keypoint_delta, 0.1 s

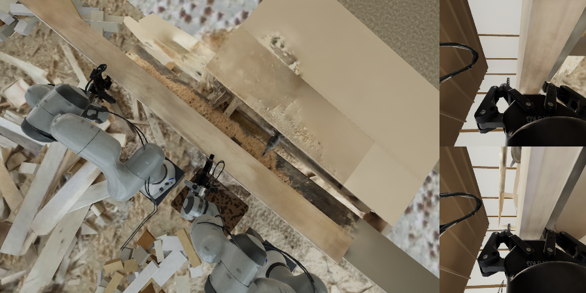R -40 1048 95, 40 4 92, -1 100 -4, 76. L -663 1048 604, 33 2 94, 0 100 -3, 76. Camera 1094, 0 99 14, 100 0 0

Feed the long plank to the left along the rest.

R495488509495497499495488505 L491489507499491502498500497
